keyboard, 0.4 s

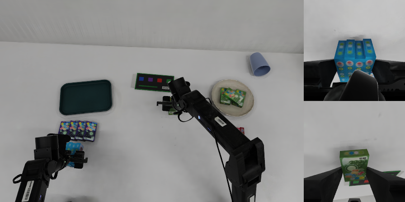R 106 835 432, -11 90 42, -99 -13 0, 46. L -298 828 209, 3 91 41, -100 -1 8, 61. Camera 883, 1 88 48, 100 -1 0

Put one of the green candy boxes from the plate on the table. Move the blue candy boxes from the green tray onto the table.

R> a5 f2 s1 e1 x6 L> f9 s8 x5
